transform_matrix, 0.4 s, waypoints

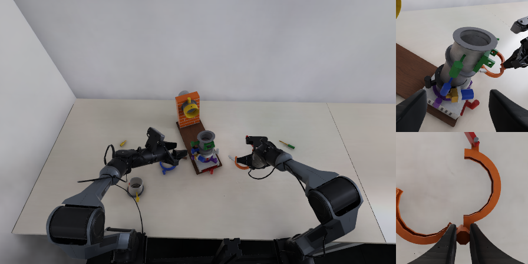R 312 -186 77, 28 -7 -96, -4 -100 6, 12. L 307 126 198, 49 -73 -47, -67 -66 34, 60. Camera -117 41 929, 57 2 -82, 3 -100 0
right matrix: 0.959 -0.040 0.282 0.312 -0.022 -0.997 -0.068 -0.186 0.284 0.059 -0.957 0.077; gripper: 0.012
left matrix: 0.558 -0.668 0.492 0.307 -0.148 -0.664 -0.733 0.126 0.817 0.336 -0.469 0.198; gripper: 0.060

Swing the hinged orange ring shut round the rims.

right matrix: 0.880 0.430 0.202 0.380 0.420 -0.903 0.093 -0.162 0.222 0.003 -0.975 0.116; gripper: 0.000
left matrix: 0.558 -0.668 0.492 0.307 -0.149 -0.663 -0.733 0.126 0.816 0.336 -0.470 0.198
